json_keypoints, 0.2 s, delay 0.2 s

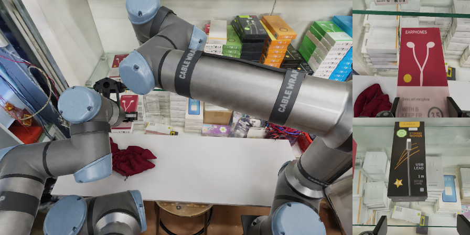R 496 94 362, 52 1 -85, 2 -100 0, 88. L 317 212 260, 57 2 -82, 5 -100 0, 62. Camera -119 -6 773, 66 4 -75, 4 -100 -2
{"right": {"points": [433.3, 92.7, 464.5, 494.8, 147.6, 362.0, 496.7, 40.1, 362.0]}, "left": {"points": [248.2, 208.9, 358.1, 318.9, 170.7, 259.9, 315.2, 252.9, 259.7]}}

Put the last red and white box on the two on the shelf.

{"right": {"points": [422.9, 84.7, 473.9, 484.5, 139.5, 371.5, 486.3, 31.9, 371.5]}, "left": {"points": [259.2, 227.4, 382.9, 329.4, 210.2, 284.6, 326.5, 253.8, 284.6]}}
